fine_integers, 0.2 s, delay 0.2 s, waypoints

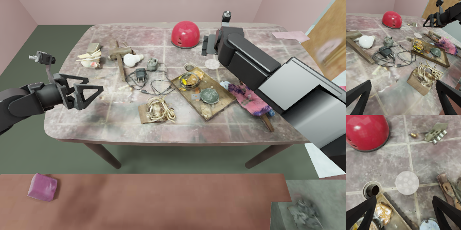R 757 -148 115, 64 -5 -77, -10 -99 -2, 84. L 529 277 169, 65 -67 -37, -60 -74 30, 97. Base. Camera 219 26 532, 49 0 -87, 1 -100 0
75680,-14830,11464,29386,-1630,10601,8447,52945,27726,16920,21348,-5120,12591,9718,0,0,0

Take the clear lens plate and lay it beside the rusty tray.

75605,-14592,11523,29386,-1630,10601,8586,53006,27753,16976,21314,-5106,12702,9846,0,0,1
